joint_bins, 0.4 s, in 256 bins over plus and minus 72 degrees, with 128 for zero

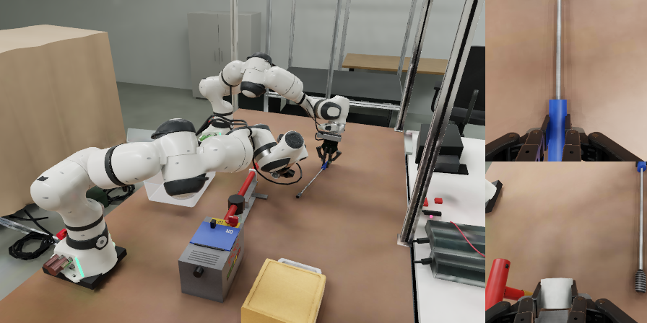R joints 4 69 60 -83 -20 140 -39, 437 119 124, -30 62 -72, 94 6 -34, 38. L joints -48 60 57 -101 -74 110 144, 610 479 17, -7 -30 -95, -98 21 0, 21. Camera 767 -1175 890, -31 83 -47, 94 35 0

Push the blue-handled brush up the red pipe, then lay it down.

128 128 128 128 128 128 128 1 124 119 135 126 136 123 124 0
